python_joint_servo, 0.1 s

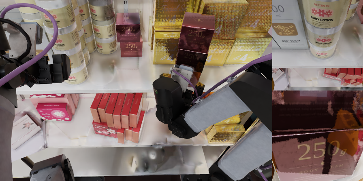R joints 41 86 19 49 68 14, 312 -151 36, 88 -47 -12, -46 -88 4, 92. L joints 19 39 57 -51 15 10, 227 253 185, 84 1 -54, 1 -100 0, 92. Camera -152 23 498, 67 -1 -74, -2 -100 0
right.servo_j([0.724, 1.505, 0.327, 0.858, 1.188, 0.252])
right.gripper.move(0.092)
left.servo_j([0.327, 0.687, 0.988, -0.895, 0.257, 0.176])
left.gripper.move(0.092)

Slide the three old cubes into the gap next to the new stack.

right.servo_j([0.663, 1.459, 0.238, 0.964, 1.080, 0.188])
right.gripper.move(0.093)
left.servo_j([0.323, 0.676, 0.982, -0.897, 0.268, 0.175])
left.gripper.move(0.093)
